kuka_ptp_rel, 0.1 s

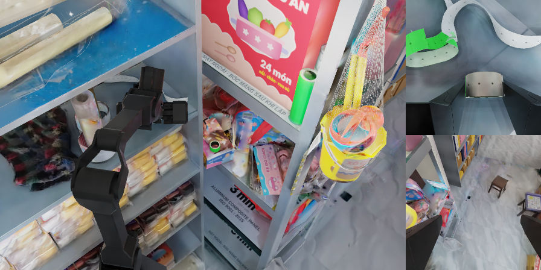R joints -1 82 107 -67 1 1, 357 -315 622, 74 -3 -68, -5 -100 -1, 86. L joints 17 93 64 -23 -7 -9, 397 450 372, 54 29 -79, 47 -88 0, 33. Camera -193 -1 1209, 55 28 -79, 45 -89 0

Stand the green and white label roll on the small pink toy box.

L: PTP_REL {A1 -1.02, A2 -0.25, A3 0.49, A4 -0.79, A5 -0.49, A6 0.04}
L: GRIP(27.7)
